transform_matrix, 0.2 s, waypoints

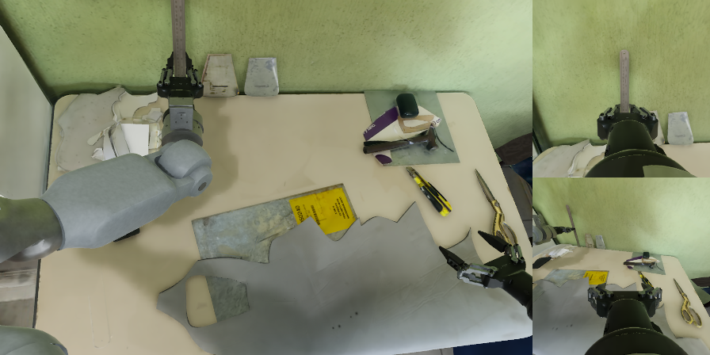R 301 -343 180, 78 23 -59, 27 -96 -1, 102. L 728 217 185, 99 3 -15, 3 -100 -1, 26. Camera 148 200 853, 39 -20 -90, -9 -98 18
right matrix: 0.567 0.274 0.776 0.301 0.154 -0.962 0.227 -0.343 0.809 -0.009 -0.588 0.180; gripper: 0.102
left matrix: 0.155 0.027 0.988 0.728 -0.004 -1.000 0.028 0.217 0.988 -0.008 -0.155 0.185; gripper: 0.026

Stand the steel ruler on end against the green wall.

left matrix: 0.148 0.035 0.988 0.731 0.002 -0.999 0.035 0.219 0.989 -0.004 -0.148 0.181; gripper: 0.016
